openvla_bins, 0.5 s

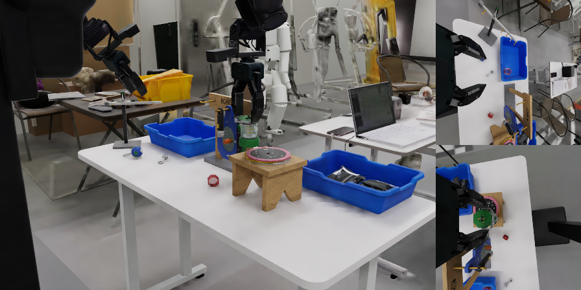R 83 -76 1257, 1 96 29, -58 -23 78, 65. L -274 -182 1519, 45 70 56, 61 22 -76, 75. Camera 540, -1 -96 -30

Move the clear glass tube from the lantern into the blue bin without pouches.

97 126 139 129 196 149 60 128 128 128 128 128 128 182
